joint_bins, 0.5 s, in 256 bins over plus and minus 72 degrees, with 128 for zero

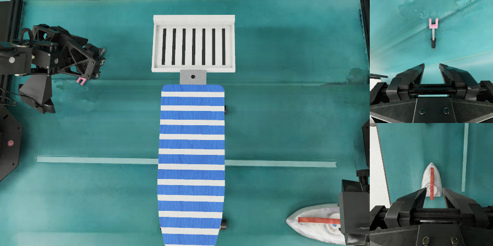R joints 51 -24 51 -21 53 64, -150 -270 120, 2 35 -94, 100 -5 0, 31. L joints 31 -11 57 56 19 102, 209 224 76, 49 -31 -81, 52 85 -1, 32. Camera -164 5 799, 27 1 -96, 0 -100 -1

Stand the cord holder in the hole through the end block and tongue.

128 128 128 128 128 128 144 128 128 128 128 128 129 150
